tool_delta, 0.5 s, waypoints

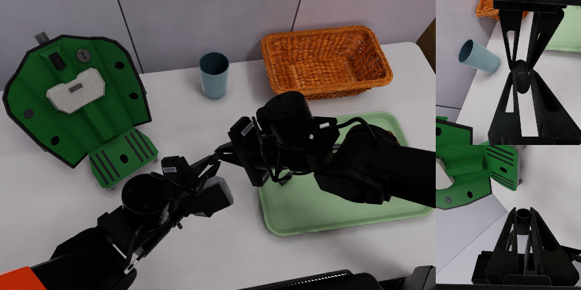R 4 512 230, -72 64 27, 41 70 -58, 12. L -13 509 214, 57 30 76, 45 66 -60, 13. Camera 674, 0 90 44, 100 0 0

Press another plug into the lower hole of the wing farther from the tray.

R502500500500500500519 L500500499500500500489
